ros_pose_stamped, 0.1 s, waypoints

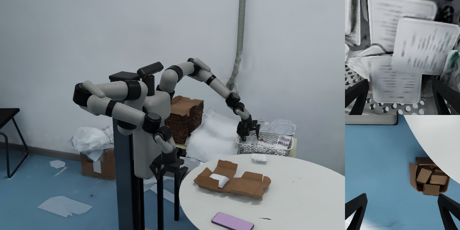R 318 -328 125, -4 3 -100, 100 1 -4, 89. L 400 469 19, 19 21 -96, -97 -14 -22, 78. Base. Camera 946 -1457 865, -45 83 -34, 88 48 0
right_pose: {position: {x: 0.3183, y: -0.3281, z: 0.1246}, orientation: {x: -0.703, y: -0.710, z: 0.004, w: 0.023}}
right_gripper: {position: 0.0889}
left_pose: {position: {x: 0.4002, y: 0.4691, z: 0.0191}, orientation: {x: -0.755, y: 0.640, z: -0.004, w: 0.141}}
left_gripper: {position: 0.0777}
base: {forward: 0.0000, left: 0.0000, turn_left: 0.000}

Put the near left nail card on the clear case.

right_pose: {position: {x: 0.3181, y: -0.3279, z: 0.1241}, orientation: {x: -0.703, y: -0.711, z: 0.004, w: 0.024}}
left_pose: {position: {x: 0.4054, y: 0.4705, z: 0.0100}, orientation: {x: -0.754, y: 0.640, z: -0.006, w: 0.144}}
left_gripper: {position: 0.0550}
